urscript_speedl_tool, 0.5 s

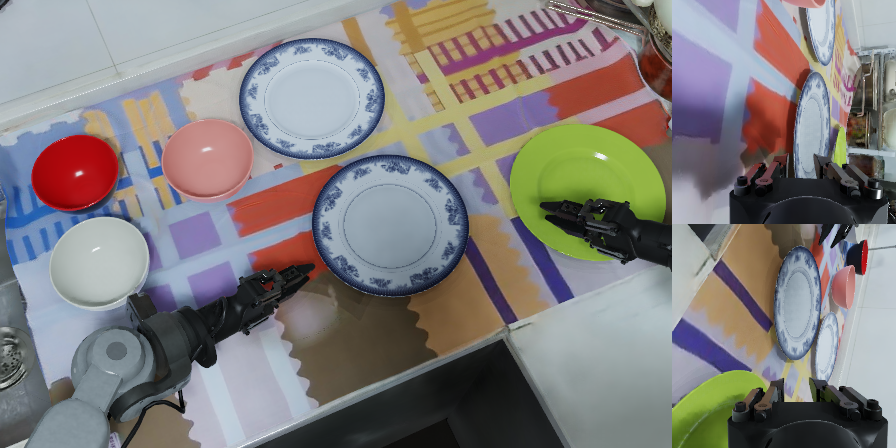R 286 907 443, -72 47 51, -45 -88 19, 30. L -42 965 378, 73 36 57, 29 -93 22, 30. Camera 1004, 0 90 43, 100 0 0

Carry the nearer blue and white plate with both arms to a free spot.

speedl(in_tool([0.120, -0.029, 0.099, -0.26, 0.17, 0.07]), a=5) # right
rq_move(170) # right
speedl(in_tool([0.000, 0.000, 0.000, 0.00, 0.00, 0.00]), a=5) # left
rq_move(171) # left
